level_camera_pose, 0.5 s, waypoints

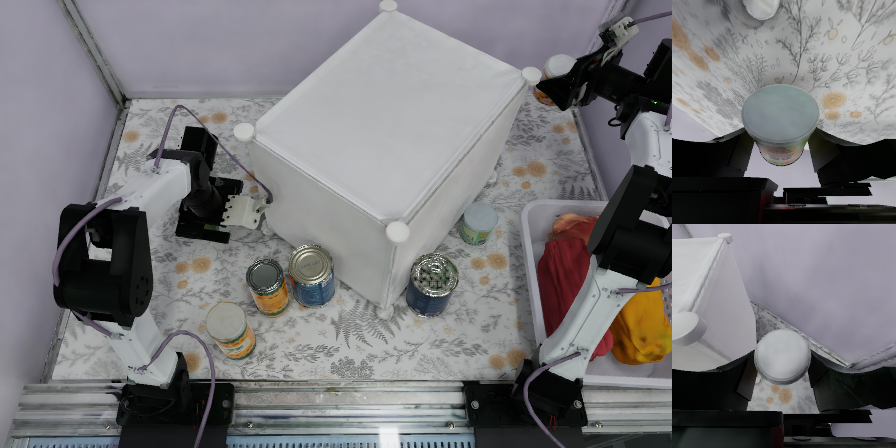R 403 693 732, -65 13 75, 76 0 65, 67. L -289 877 538, 4 98 20, -18 20 -96, 75. Camera 945, -2 86 51, 100 2 0
R601673433435513575576500565067 L428719384504598520482520404075

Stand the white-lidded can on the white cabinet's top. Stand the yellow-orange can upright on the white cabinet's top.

R589642438465512593593498536026 L428720384504598520481521404033
